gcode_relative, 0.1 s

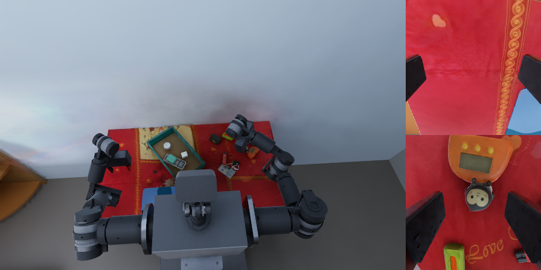R 481 -285 76, 6 -23 -97, -85 50 -17, 54. L 372 416 91, -2 0 -100, 3 -100 0, 86. Camera -168 -16 1268, 53 -2 -85, -6 -100 -2

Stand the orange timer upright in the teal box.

T1 G91 G1 X0.4 Y-0.4 Z-6.2 A0.1 B0.0 C-0.3 S52.0
